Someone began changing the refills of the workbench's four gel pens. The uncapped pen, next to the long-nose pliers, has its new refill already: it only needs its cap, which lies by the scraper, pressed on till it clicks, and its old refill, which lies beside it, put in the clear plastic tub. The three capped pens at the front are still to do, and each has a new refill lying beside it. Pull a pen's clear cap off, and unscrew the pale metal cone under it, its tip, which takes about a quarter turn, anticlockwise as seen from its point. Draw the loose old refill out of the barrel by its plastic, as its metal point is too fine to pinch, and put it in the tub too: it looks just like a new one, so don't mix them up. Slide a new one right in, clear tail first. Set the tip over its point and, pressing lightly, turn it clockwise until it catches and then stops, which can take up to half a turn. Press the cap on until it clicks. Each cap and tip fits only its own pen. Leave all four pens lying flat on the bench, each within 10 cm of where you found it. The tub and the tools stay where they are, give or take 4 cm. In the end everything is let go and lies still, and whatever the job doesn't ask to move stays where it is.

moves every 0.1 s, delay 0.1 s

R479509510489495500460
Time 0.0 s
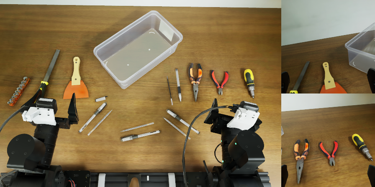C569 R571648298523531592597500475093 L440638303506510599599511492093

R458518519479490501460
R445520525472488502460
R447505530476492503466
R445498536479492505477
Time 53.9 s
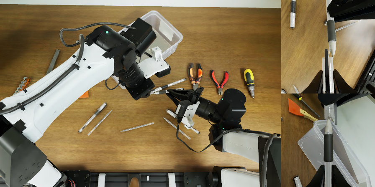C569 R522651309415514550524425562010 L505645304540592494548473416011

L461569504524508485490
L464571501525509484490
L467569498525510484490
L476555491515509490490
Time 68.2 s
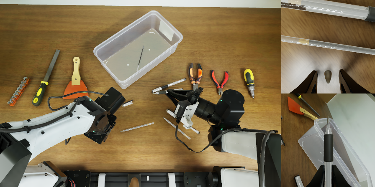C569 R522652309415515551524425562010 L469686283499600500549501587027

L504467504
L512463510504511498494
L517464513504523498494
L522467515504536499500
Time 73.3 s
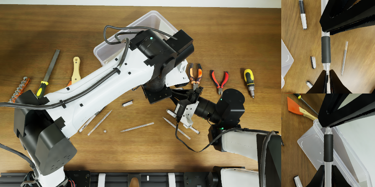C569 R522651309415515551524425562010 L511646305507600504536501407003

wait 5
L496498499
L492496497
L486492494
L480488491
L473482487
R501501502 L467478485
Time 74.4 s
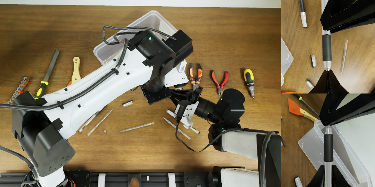C569 R522651309415514550524425562010 L510645304507600504536501407001

R501501502 L463476484
R501501502 L463476485
L463476485
L464477485501503499500
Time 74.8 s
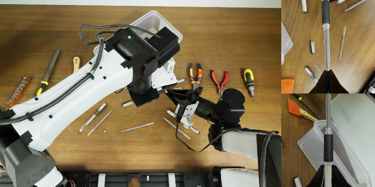C569 R522651309415514550524425562010 L501639300507600503538500408001

L464477484502503499500
L463478484502503499500
L467481487502503500500
L471484489502503500500
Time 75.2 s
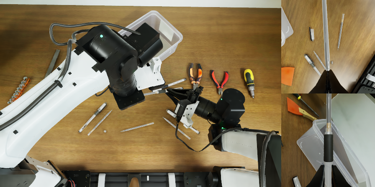C569 R522651310415514551524425561010 L492633296508600503539500408001

R500501498 L480496507503502497500
L484505523505501494500
R499500498 L490517545507499488500
R499500498 L495523557508499485500
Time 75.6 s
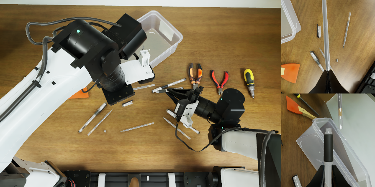C569 R522651310416515552524425561010 L488631302514599508542502409001

R499500498 L497529562507499484500
R499500498 L499535562505500484500
L500537561505500483500
L501536561505500482500
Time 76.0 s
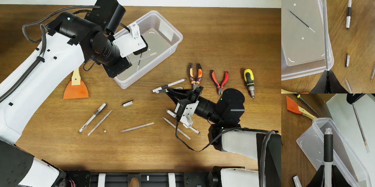C569 R522651310416515552524425561010 L489640331535590525550505414001

L500541546501500489500
L500548531497501496500
L499553513493502506500
L497554505491502512500
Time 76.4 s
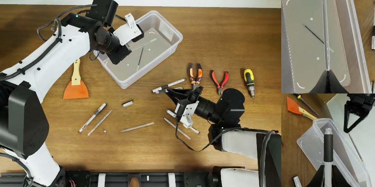C569 R522651310415515551524425561010 L491653344541587525553499415001

L495552503491502517500
L494553503492502521500
L496534502496503516500
L495516502500503510500
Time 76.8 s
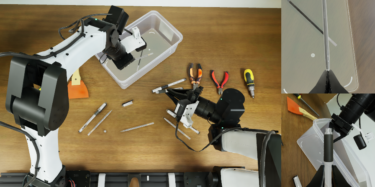C569 R522651310415515551524425561010 L490672345528595513553496415001

L493499504503502505500
L495495504503502503500
L495496502502502503500
L496496502502502503500
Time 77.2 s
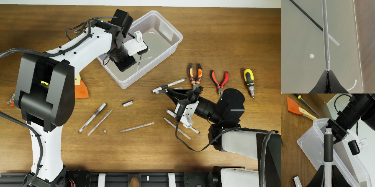C569 R522651310415515551524425562010 L490675345523596512553498415001

L496496501502502502500
L497497500
L498497500
L499497500
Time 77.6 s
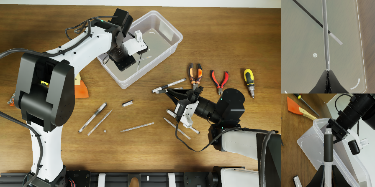C569 R522651310415515551524425562010 L489675346522597513552500415001

L499497499
L500497500
L500497500
L500497500
L500498500
L500497500
L500498500
L500498500
L500498499
L500498499
hold
